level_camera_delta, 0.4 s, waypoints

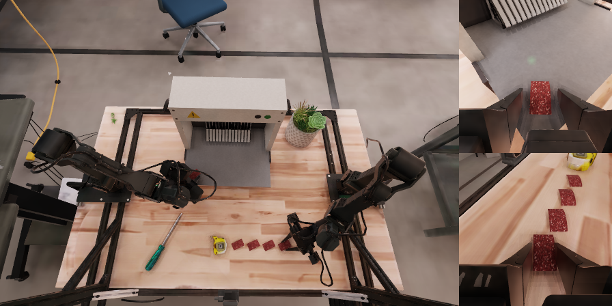R 217 914 43, -70 64 -31, -40 0 92, 25. L -134 848 291, 51 64 58, 75 0 -66, 42. Camera 932, 1 91 41, 100 -1 0

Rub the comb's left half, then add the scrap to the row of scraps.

R501509499501499500517 L501508501500500501458
